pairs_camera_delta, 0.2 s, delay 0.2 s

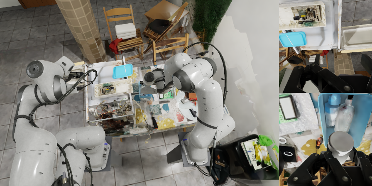R 72 -81 1349, 1 8 100, -100 -6 1, 43. L -388 -97 895, 1 -3 100, -100 8 1, 88. Camera 1330, -2 -47 -88

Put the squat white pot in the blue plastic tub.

R: position x=-11 y=-5 z=+16 rotation rx=-0.2 ry=+0.7 rz=-0.7 grip=-40 | L: grip=+1
